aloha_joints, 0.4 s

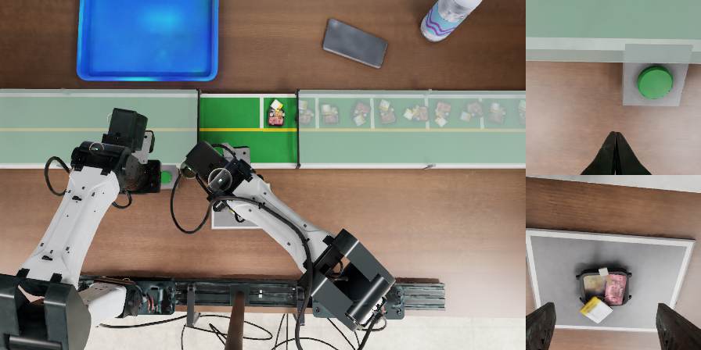R joints 49 110 75 -56 0 44, 226 15 62, -1 -2 -100, 8 -100 2, 61. L joints -7 89 57 -59 -1 -9, 249 218 90, -3 0 -100, 2 -100 0, 0. Camera 157 -17 998, 12 -2 -99, 2 -100 2
[-0.127, 1.557, 0.993, -1.034, -0.011, -0.157, 0.00, 0.863, 1.924, 1.317, -0.977, 0.001, 0.768, 0.66]

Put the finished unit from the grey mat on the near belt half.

[-0.127, 1.553, 0.994, -1.034, -0.011, -0.157, 0.00, 0.867, 1.936, 1.332, -0.983, -0.003, 0.776, 0.65]
